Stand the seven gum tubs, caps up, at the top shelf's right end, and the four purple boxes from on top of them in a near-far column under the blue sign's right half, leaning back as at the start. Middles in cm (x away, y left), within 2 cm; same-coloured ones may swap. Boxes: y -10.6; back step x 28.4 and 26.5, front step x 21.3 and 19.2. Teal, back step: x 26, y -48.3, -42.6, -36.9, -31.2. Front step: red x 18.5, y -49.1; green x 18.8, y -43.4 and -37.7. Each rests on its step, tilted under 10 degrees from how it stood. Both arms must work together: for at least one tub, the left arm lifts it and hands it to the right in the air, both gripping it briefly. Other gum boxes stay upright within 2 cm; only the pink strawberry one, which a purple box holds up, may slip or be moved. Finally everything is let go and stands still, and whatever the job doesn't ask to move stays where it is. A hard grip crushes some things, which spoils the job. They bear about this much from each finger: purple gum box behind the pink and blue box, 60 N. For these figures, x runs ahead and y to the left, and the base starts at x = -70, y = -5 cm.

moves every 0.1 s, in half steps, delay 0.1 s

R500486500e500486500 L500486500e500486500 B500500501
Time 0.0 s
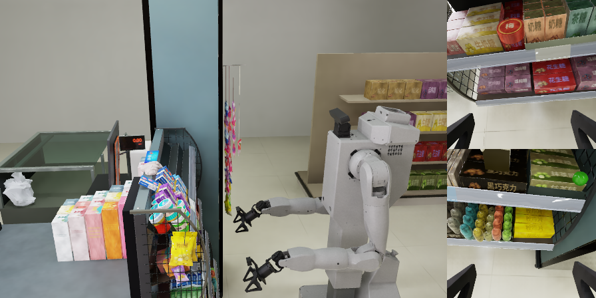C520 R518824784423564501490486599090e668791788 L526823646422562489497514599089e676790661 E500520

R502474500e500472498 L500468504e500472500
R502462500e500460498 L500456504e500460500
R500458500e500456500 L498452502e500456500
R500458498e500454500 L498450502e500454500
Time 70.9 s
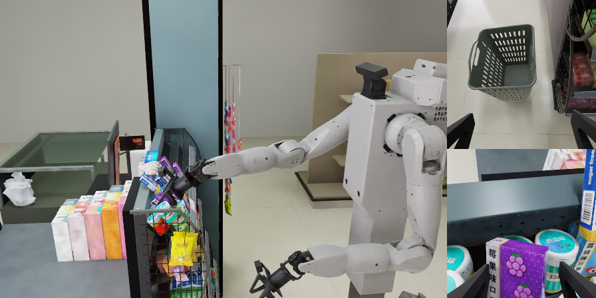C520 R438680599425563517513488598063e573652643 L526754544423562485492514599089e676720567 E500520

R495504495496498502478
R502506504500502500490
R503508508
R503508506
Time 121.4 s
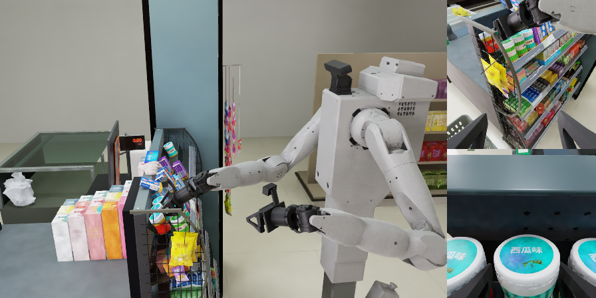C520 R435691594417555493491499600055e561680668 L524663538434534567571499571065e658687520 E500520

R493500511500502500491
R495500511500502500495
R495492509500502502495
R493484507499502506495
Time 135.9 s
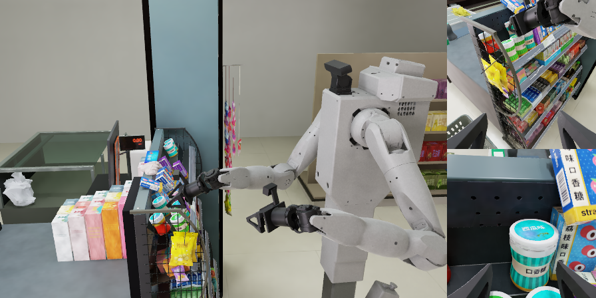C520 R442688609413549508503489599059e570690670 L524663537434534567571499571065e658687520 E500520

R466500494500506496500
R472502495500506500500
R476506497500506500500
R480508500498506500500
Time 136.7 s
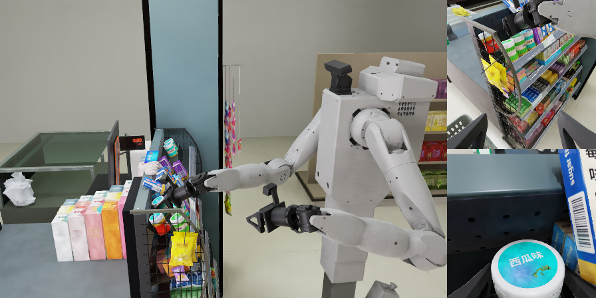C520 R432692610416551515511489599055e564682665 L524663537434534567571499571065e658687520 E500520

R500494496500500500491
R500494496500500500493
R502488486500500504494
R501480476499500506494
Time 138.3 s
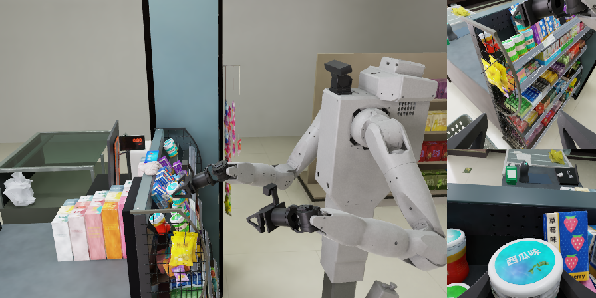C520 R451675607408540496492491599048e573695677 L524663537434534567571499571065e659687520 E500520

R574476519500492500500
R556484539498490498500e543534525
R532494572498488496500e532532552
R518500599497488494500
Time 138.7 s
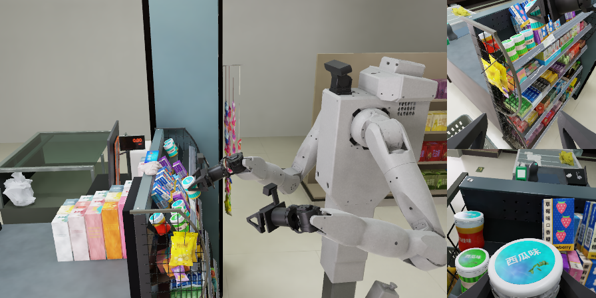C520 R464670608409541490485493599048e580701680 L524663537434534567571499571065e659687520 E500520

R511506630497484492500
R506502654497484494500
R503500676499484494500e486486718
R504498704499484494500e493470745
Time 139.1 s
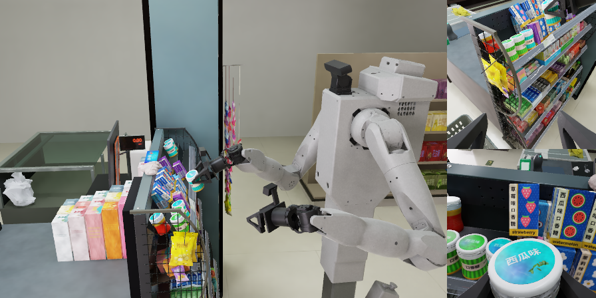C520 R466671629413545480476497597048e581705701 L524663537434534567571499571065e659687520 E500520

R498496737501492494500e505458758
R494496765503496494500e518444768
R489494789503504494500e530432770
R485490808505512495500e542420771
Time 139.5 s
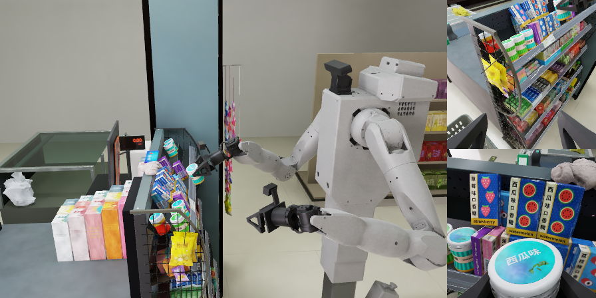C520 R465672649415547477473498596048e581703723 L524663537434534567571499571065e659687520 E500520

R481486824507518495500e550406770
R477484840508522497500e561390767
R476480852508526497500e567374764
R474478864510528497500e576360759
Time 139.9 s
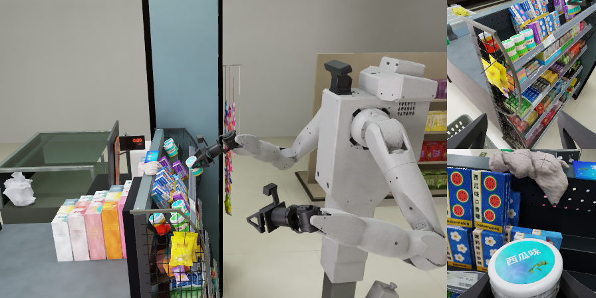C520 R462674672415549481477498597048e583698742 L524663537434534567571499571065e659687520 E500520

R471476877510530497500e582344754
R469472895510534499500e589332744
R464472915512536497500e593322733
R462470935512540497500e597316717
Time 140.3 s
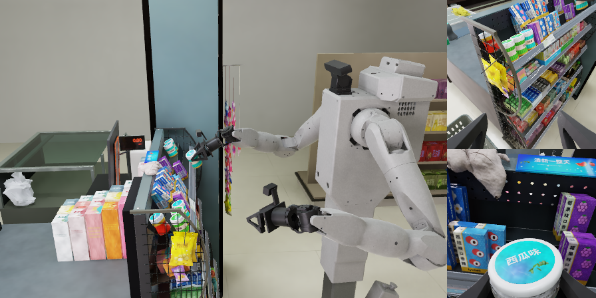C520 R460674699414550487483497598048e588687764 L524663537434534567571499571065e659687520 E500520

R460468952512542497500e597314701
R465464905512538499500e588334670
R463462921512540499500e585338651
R456464930512542499500e573350628
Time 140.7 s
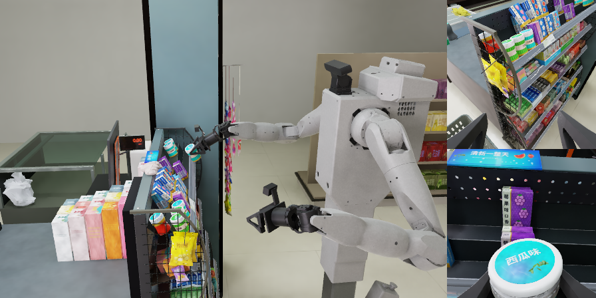C520 R457675725415552495491495599048e593674781 L524663537434534567571499571065e659687520 E500520

R451466927512540499500e556366601
R431470907512536499500e522394567
R413476870510530501500e483426528
R411480787508520503500e450458496
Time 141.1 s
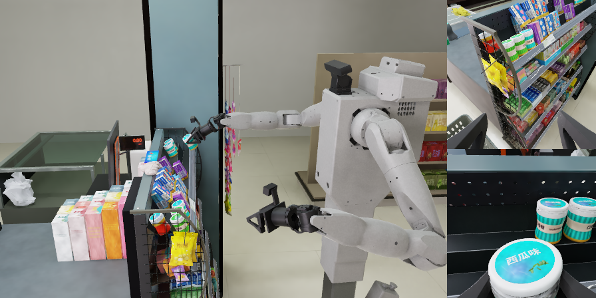C520 R449675772416553508504491600048e598660793 L524663537434534567571499571065e659687520 E500520

R413480701502510502500e428476475
R420500617e424492463
R422516580e421500455
R436520547e432504458
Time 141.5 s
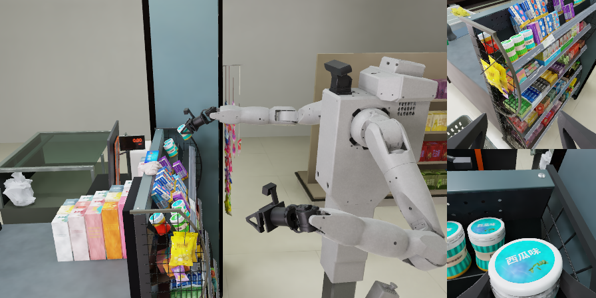C520 R437675805417553516512488599048e591655791 L524663538434534567571499570065e658687520 E500520

R449514522e448504464
R471500505
R487490490
R496492496
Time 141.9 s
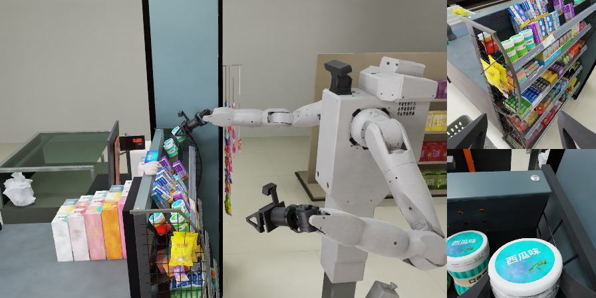C520 R430679809417553516512489599048e583657786 L524663538434534567571499570065e658687520 E500520

R498492498
R498494498
R500496500
R500496500
R500496500
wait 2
R492504501500500502500
R486512500500502504500
R470528500497504506500
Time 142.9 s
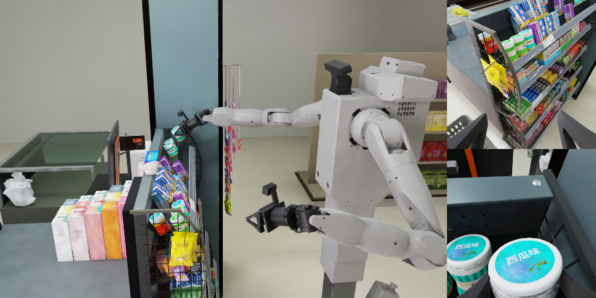C520 R429678810416551516512489599048e581657785 L524663538434534567571499570065e658687520 E500520

R456548495495504505500
R453552490493502505500
R455546487494500503500
R468530494
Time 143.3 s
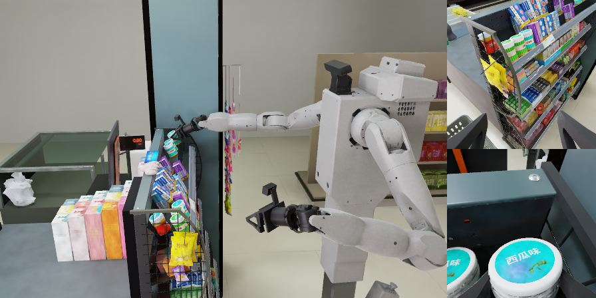C520 R423685811414548517515492598048e576659779 L524663538434534567571499570065e658687520 E500520

R480514500
R490502499
R494498499
R498500498500500500514
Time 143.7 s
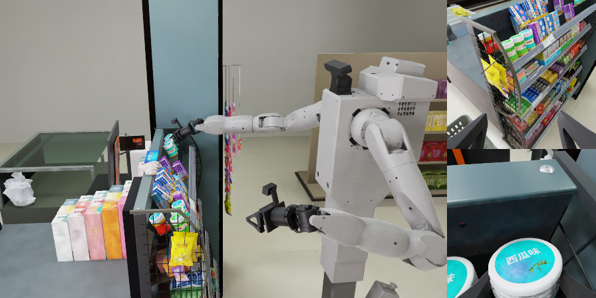C520 R418690810414548517515493599048e570660774 L524663538434534567571499570065e658687520 E500520

R500500498500500500512
R500502496500500500508
hold
hold
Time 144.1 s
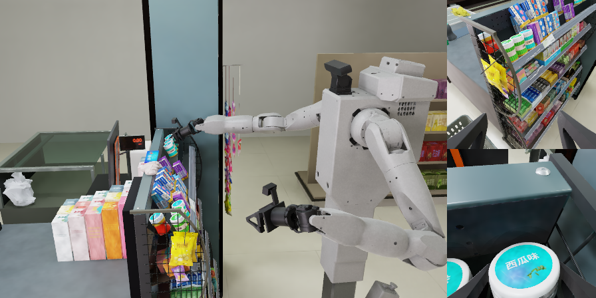C520 R418690811414548517516493599059e570660774 L524663538434534567571499570065e658687520 E500520

hold
R510494503
R519488506
R546480503
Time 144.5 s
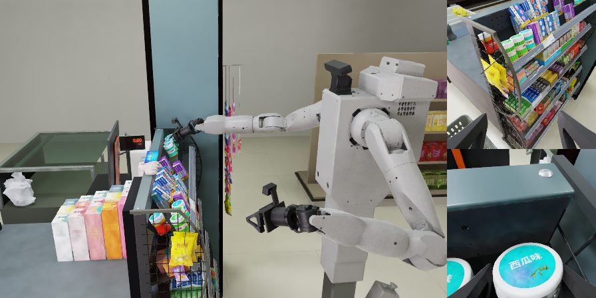C520 R418689810414547517516493599059e570660774 L524663538434534567571499570065e658687520 E500520

R567470512
R571476496502500500511
R551492496502500498511
R549496478500498498507
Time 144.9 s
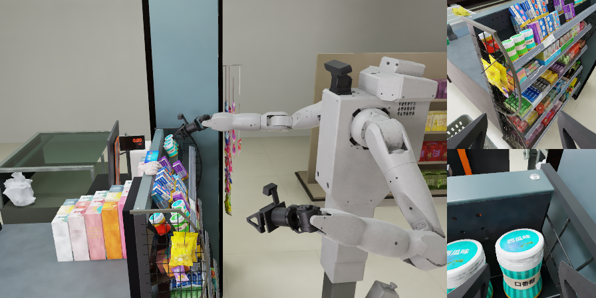C520 R428683809413546517516494599066e583661784 L524663537434534567571499571065e659687520 E500520

R549494460
R548496451
R550500456502500500500
R543500459
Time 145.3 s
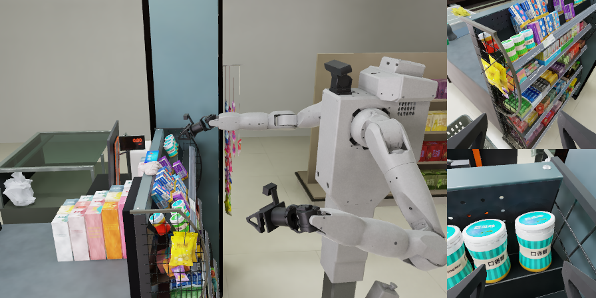C520 R437681802413546517516495599070e593661790 L524663538434534567571499571065e658687520 E500520

R547500445502496500500
R547498447
R552494436502496502500
R547496443e541498515
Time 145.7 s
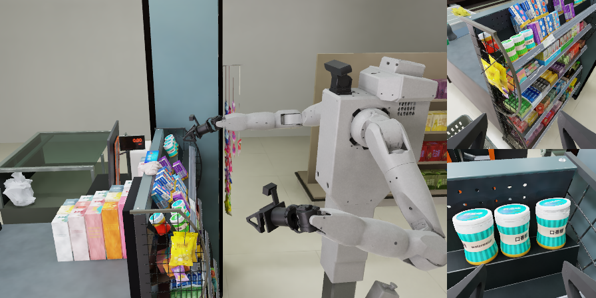C520 R445679792412544516515495599070e601660794 L524663538434534567571499571065e658687520 E500520

R551500409500492500489e537504510
R553502379498488500489
R542506350498482498495
R528508346498480498500
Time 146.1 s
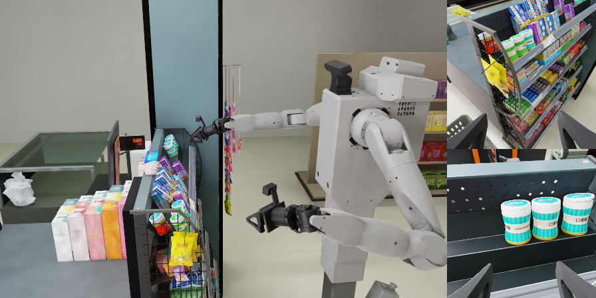C520 R455677773410543512510495599058e607661796 L524663538434534567571499571065e658687520 E500520

R516498349496480500500
R512494348496480500500
R512490344496478500500
R512488346498480500500
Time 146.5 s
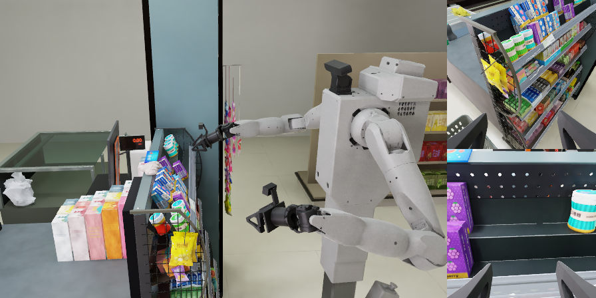C520 R459679748411545501498496600059e605666792 L524663538434534567571499571065e658687520 E500520

R512486348498480502500
R510486344496480502500
R512488346496480500500
R512486346496480500500
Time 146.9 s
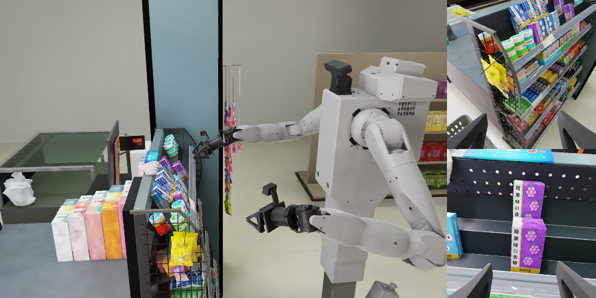C520 R462679715412546486483497598059e597676782 L524663538434534567571499571065e658687520 E500520

R510486346496482502500
R510486346496484502500
R510488342496486500500e440528425
R510488342496488500500e437522418
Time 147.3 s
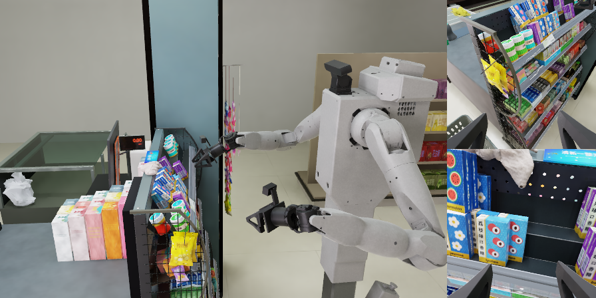C520 R464679689414546477473498596059e589683771 L524663538434534567571499571065e658687520 E500520

R506482346498490502500
R504482349498494502500
R502490343
R507496336
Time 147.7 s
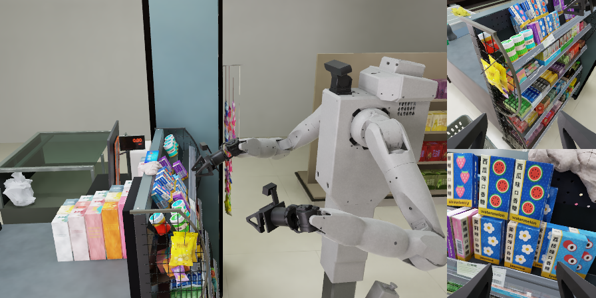C520 R466678660416546472467498594059e578689754 L524663538434534567571499571065e658687520 E500520

R508496330e454520364
R507494324e455514356
R507492320e461510348
R507490320e470506341
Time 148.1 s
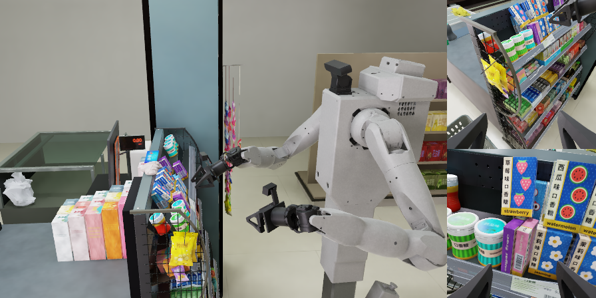C520 R468680633416546471466499594059e571693732 L524663538434534567571499571065e658687520 E500520

R499494335496494500500e474498358
R492496346495490495500e474488374
R472500380489484491500e468474416
R455496418485478488500
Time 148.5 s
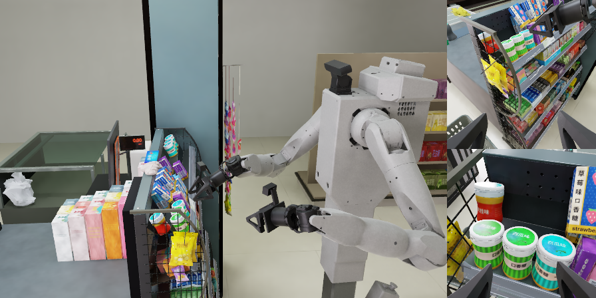C520 R467681603419547465462502592059e565693709 L524663538434534567571499571065e658687520 E500520

R430498466484474484500
R410504491484472482500
R417504500486474484500
R425502503490480487500
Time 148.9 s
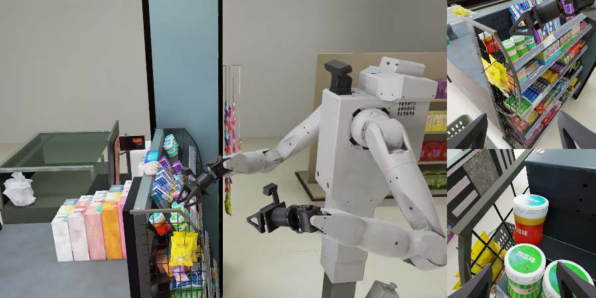C520 R456682592435550443444519580059e557685704 L524663537434534567571499571065e659687520 E500520

R443510489493486489500e456442495
R453518476499492494500e464448482
R467512476
R474504479
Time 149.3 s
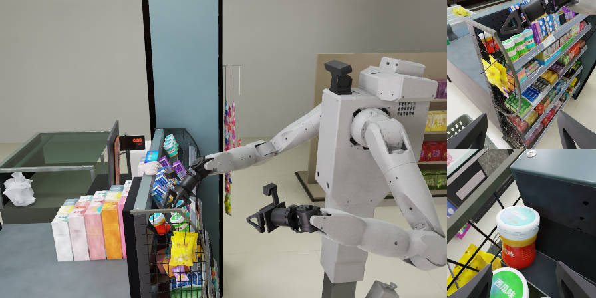C520 R445686590444552435438526574059e549676703 L524663537434534567571499571065e659687520 E500520

R490502485
R501500488
R500498496
hold
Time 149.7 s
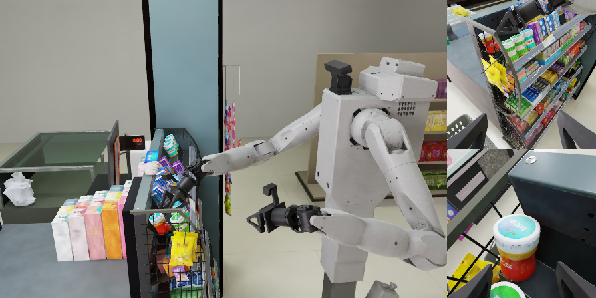C520 R443686588444551435438527574059e548674700 L524663537434534567571499571065e659687520 E500520

hold
R497498490498500500500
R496500479
R490506467496502498500
R483510456
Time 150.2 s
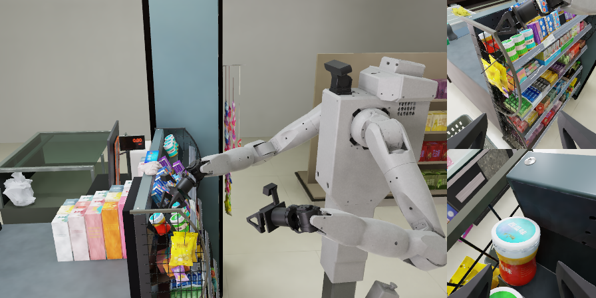C520 R442687586444551435439528574059e548673698 L524663537434534567571499571065e659687520 E500520

R481514459
R480512465
R481508478
R482508486
